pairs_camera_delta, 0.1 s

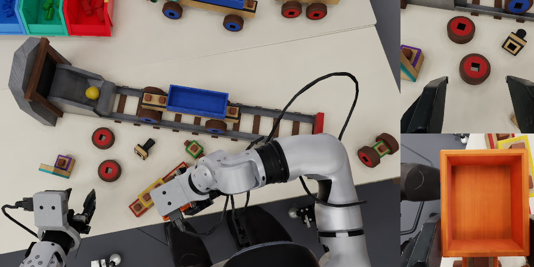R -41 131 700, -41 43 80, -47 -85 22, 52. L -232 117 672, 8 -60 79, 100 2 -9, 44. Camera 822, 0 -23 -97

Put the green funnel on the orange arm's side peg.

R: position x=+0 y=+0 z=+0 rotation rx=+0.0 ry=+0.0 rz=-0.1 grip=-41 | L: position x=-26 y=+26 z=+12 rotation rx=-5.9 ry=-3.9 rz=-4.0 grip=+1
